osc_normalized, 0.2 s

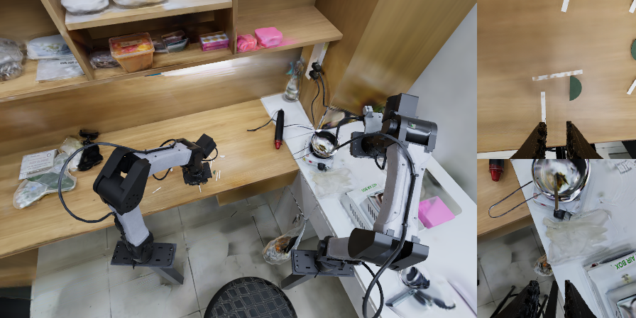R 271 -355 322, 47 1 -88, -2 -100 -3, 20. L 278 147 42, 8 -4 -100, 31 -95 6, 16. Camera -176 -2 917, 55 0 -84, 4 -100 3

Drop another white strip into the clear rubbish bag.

[0.000, 0.000, 0.000, 0.000, 0.000, 0.000, 0.58, -0.034, 0.023, -0.132, 0.063, 0.088, 0.001, 0.65]
